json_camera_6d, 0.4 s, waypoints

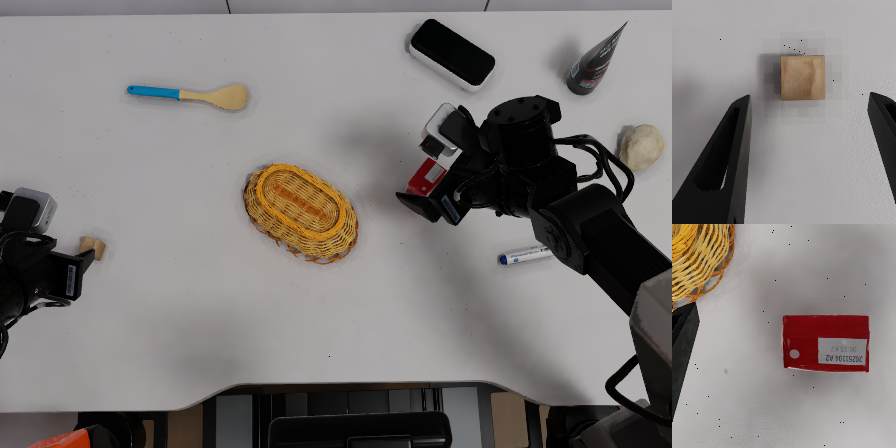R 111 -69 832, -56 -22 80, 62 -75 23, 93. L -341 33 861, 14 -29 95, 97 23 -7, 50. Camera 909, 0 -30 -96
{"right": {"position": [0.111, -0.069, 0.832], "rotation": [-0.553, -0.620, -0.557, 0.617, -0.754, 0.226], "gripper": 0.093}, "left": {"position": [-0.341, 0.033, 0.861], "rotation": [0.193, -0.929, -0.314, 0.972, 0.226, -0.071], "gripper": 0.050}}

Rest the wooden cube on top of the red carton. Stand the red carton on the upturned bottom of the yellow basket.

{"right": {"position": [0.124, -0.070, 0.830], "rotation": [-0.542, -0.623, -0.563, 0.620, -0.749, 0.233], "gripper": 0.094}, "left": {"position": [-0.341, 0.033, 0.861], "rotation": [0.193, -0.929, -0.316, 0.971, 0.226, -0.072], "gripper": 0.050}}
